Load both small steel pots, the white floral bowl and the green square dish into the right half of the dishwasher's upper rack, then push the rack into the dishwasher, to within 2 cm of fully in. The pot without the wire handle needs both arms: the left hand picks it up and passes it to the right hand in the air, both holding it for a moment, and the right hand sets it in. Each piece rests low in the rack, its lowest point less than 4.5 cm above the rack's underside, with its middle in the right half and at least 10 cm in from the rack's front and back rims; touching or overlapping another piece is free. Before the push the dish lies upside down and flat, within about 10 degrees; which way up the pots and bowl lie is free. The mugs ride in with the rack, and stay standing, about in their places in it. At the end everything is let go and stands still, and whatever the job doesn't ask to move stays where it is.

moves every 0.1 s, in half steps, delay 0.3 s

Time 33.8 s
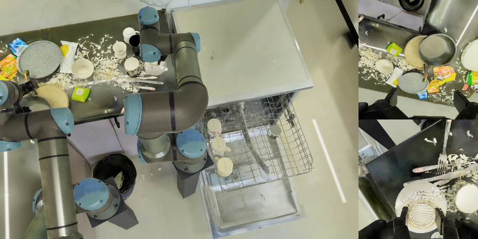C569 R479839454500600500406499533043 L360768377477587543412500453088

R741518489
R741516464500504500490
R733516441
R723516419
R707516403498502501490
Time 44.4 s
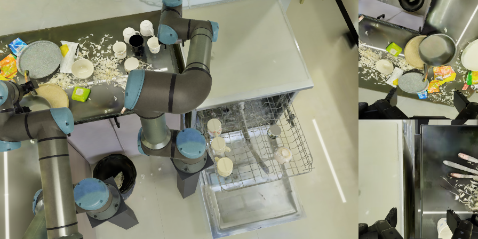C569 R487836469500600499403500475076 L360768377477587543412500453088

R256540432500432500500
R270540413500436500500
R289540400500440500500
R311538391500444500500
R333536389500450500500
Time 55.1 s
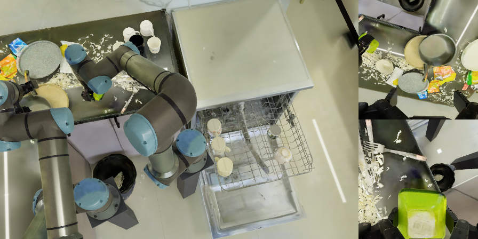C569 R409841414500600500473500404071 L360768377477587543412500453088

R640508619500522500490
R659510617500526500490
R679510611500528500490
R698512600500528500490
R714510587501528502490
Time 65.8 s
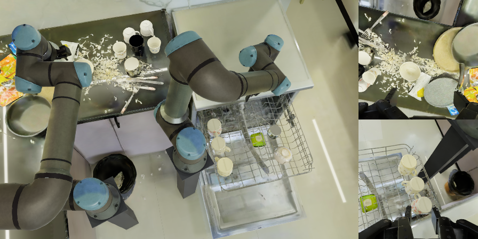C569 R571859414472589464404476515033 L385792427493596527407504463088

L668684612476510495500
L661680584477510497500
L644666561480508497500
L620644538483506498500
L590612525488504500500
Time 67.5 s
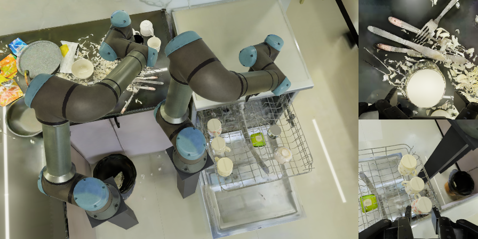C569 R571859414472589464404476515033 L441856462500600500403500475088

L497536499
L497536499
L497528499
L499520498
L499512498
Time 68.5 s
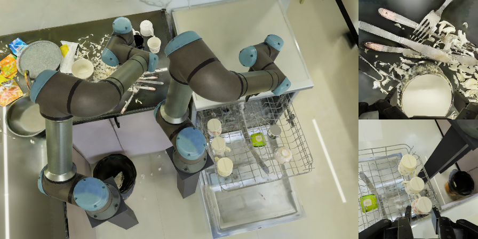C569 R571859414473589464404476515033 L441867462500600500403500477083

L498504497500500500460
L498504497
L498504497
L498504497
L498504497
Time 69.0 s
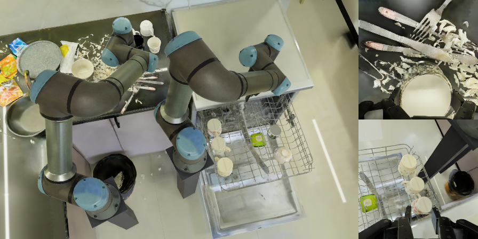C569 R571859414473589464404476515033 L441867463500600501403501477079

L499486489
L499466482
L501440474
L502428471
L502432471
L502440476
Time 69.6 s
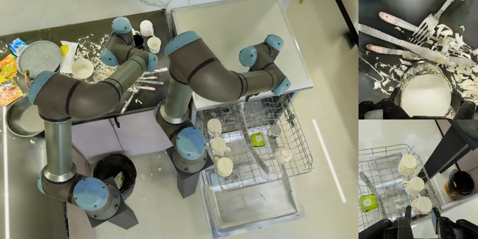C569 R571859414473589464404476515033 L440864461500600500403500477079

L502466487
L502484495
hold
hold
R491492509495504503500 L512490500506496494490
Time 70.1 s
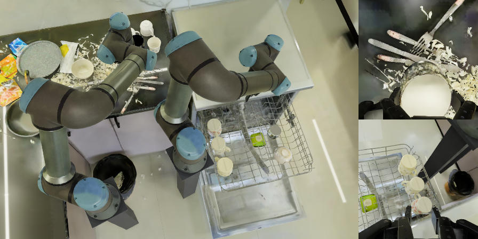C569 R571859414473589464404476515033 L441852456500600500403500477079

R483484519491506505500 L523482501511494487490
R470472533484512509500 L539470501520488478490
R463468537479514512500 L548466503522486474490
R458462544476518514500 L557460503525484470490
R456462545476518514500 L559458504525486467490
R456460548476520514500 L561454503524486466490
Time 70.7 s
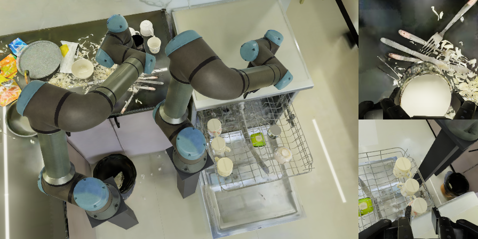C569 R567854419466584458406474523033 L447847457511599510405514471079

R456460548473518513500 L559454504523486464490
R455458550473520513500 L562454504521488463490
R455458550474518515500 L561454503521488463490
R453456551474520515500 L564452503520490461490
R453456551472520516500 L563452502520492461490
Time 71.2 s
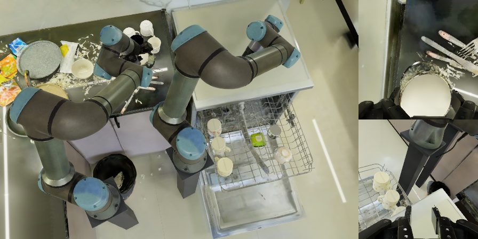C569 R558845428453572449413471540033 L459839458532590529415540467079

R451456552471520514500 L564452503519494460490
R451456552472520516500 L564456501517496461490
R451456552472520516500 L567454501517498461490
R452454554470522517500 L567454501517502461490
R452454557470522517500 L567454501514504460490
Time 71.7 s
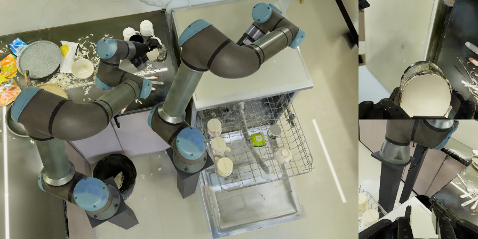C569 R547835440438555444424472558033 L473828459554571544434569470079

R450452558470522517500 L567454501514506460490
R448452559470522517500 L569450500514508460490
R448452559469522515500 L570450502514510460490
R448452559469522515500 L570450502514512460490
R448450559468522516500 L572450501513514461490
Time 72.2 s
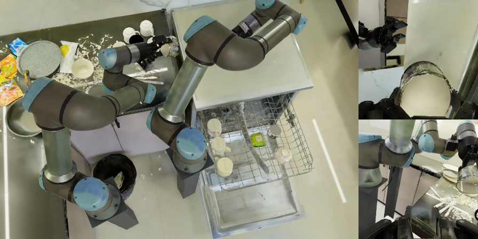C569 R536823452423533446438479576033 L488816459574545550459589481079

R447450562469522518500 L572448501514518463490
R447450562469522518500 L572448501513520465490
R454458553474520515500 L560456501511518471490
R463466544477516513500 L550464499510514476490
R480482525488510507500 L528482501504508486490
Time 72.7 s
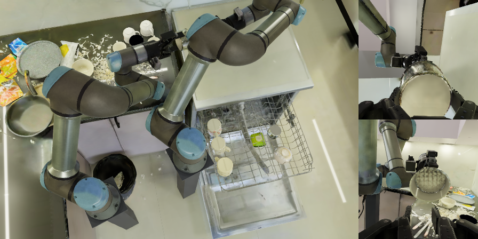C569 R524811466411511455454492589033 L504804459588514545487599494079

R492494511495504503500 L513494499502504495490
hold
hold
hold
hold
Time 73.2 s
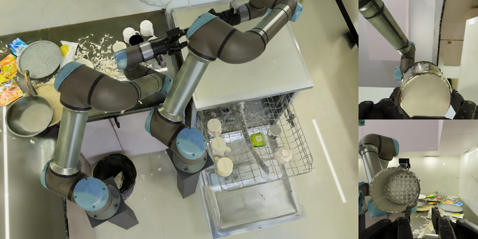C569 R518806473407500463463500593033 L512798459593500538500600500079

R486490492
R471480484
R456468479
R452466479
R460470481
R467476486
R482486492
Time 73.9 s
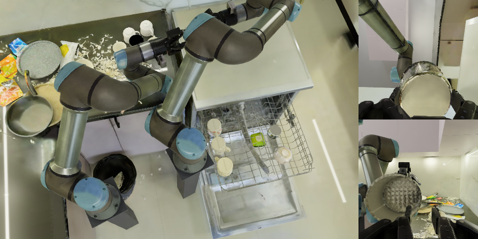C569 R513802470407500463463500593033 L512798459593500538500600500079

R485490494
R494496497500500500467
R496498500500500500467
R498500501500500500468
R498500501500500500483
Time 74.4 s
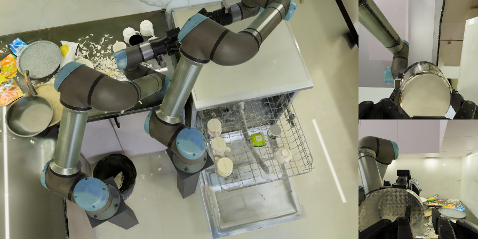C569 R508798468407500463463500593032 L512798459593500538500600500079

R501500502500500500494
R501500502500500500494
R501500502500500500494
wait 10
L500500500500500500514
L500498500500500500509
L500498500500500500509
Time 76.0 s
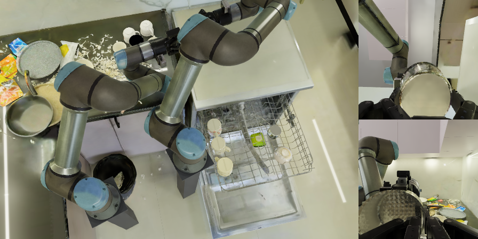C569 R507798468407500462462500593006 L512798459593501538499600500079

R501500502 L500498500500500500507
R509492504 L491490496
R518486508 L482484492
R533476514 L467472486
R541472516 L459466484
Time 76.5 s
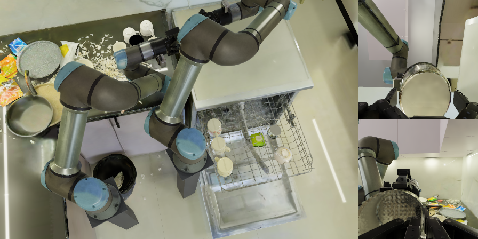C569 R507798468407500462462500593005 L512798459593501538499600500088

R547468519 L453462481
R546468518 L453462481
R536474514 L463470484
R526482510 L474476490
R512492505 L490488494
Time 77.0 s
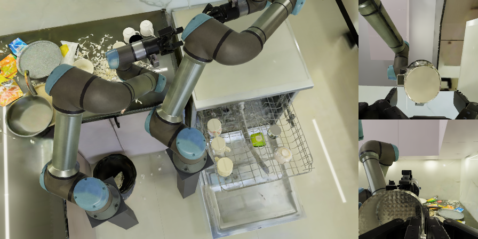C569 R515792471407500463463500593005 L504793456593501538499600500088

R505498502 L496492497
hold
hold
hold
hold
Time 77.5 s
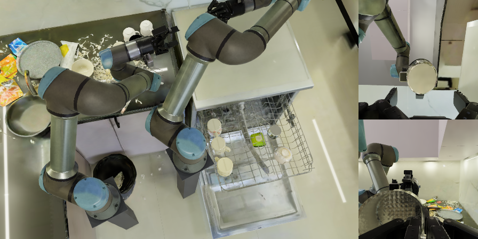C569 R520789473407500463463500593005 L500789454593501538499600500088

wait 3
R502502499
R510508492505502497495
R520516487513502495495
R533526477521502493495
R542534469527502492495
R551544460533504489495
R560552455537504484495
R568560450539502480495
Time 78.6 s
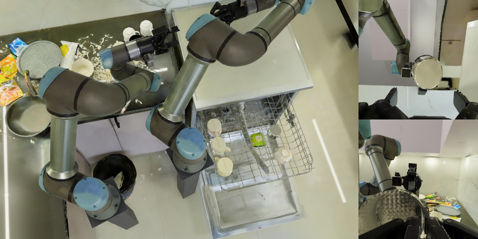C569 R524793470407506464463493593005 L500789454593501538499600500088

R575566446542502477495
R580570439545500475495
R586574436546500472495
R590576431546498467495
R593578429544498464495
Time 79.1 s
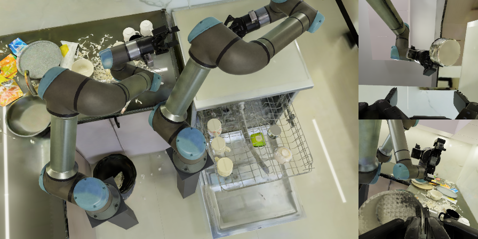C569 R540808458409532472462469587005 L500789454593501538499600500088

R596576426542496460495
R599574424540496457495
R599570419536494454495
R598564418531494453495
R595558415527494453495
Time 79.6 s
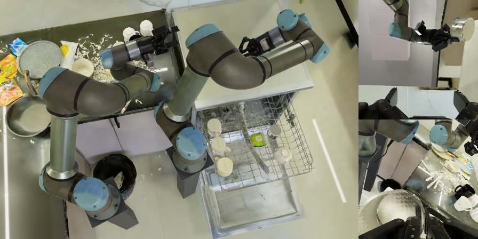C569 R559824443422560485450454574005 L500789454593501538499600500088

R591552413524494452495
R585546411519494453495
R581538411512494452495
R573528413509494454495
R564522414506494458495
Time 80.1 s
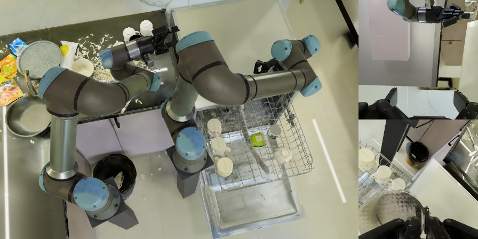C569 R580838424449586498431461561005 L500789454593501538499600500088

R555516419504496461495
R548512425501498465495
R538506433499498469495
R530504442497498474495
R522502453495498480495
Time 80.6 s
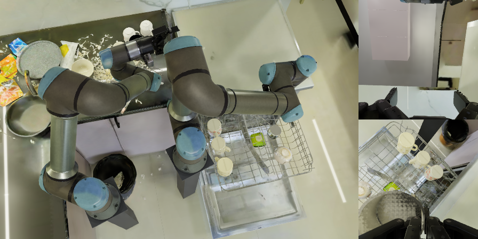C569 R596845405481598502419483556005 L500789454593501538499600500088

R515500466498498485495
R509498479499500489495
R504498491
hold
hold
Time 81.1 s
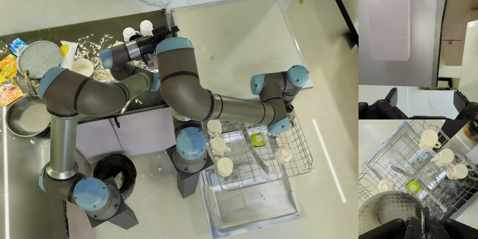C569 R601846394498600500416498555005 L500789454593501538499600500088

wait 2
R504506500500498500495
R516522496500494500495
R533550489500488500495
R547578481501482502495
R554604474501476502495
R558624468501472502495
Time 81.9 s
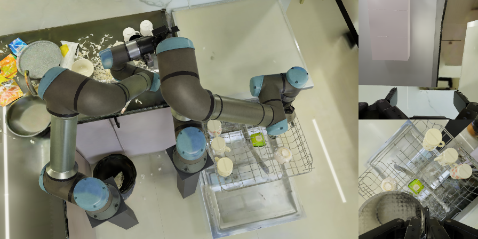C569 R603848393500600500415500553005 L500789454593501538499600500088

R554644461498468501495
R544658455498464501495
R530670451498462501495
R515674446500462500495
R500674447501462502495
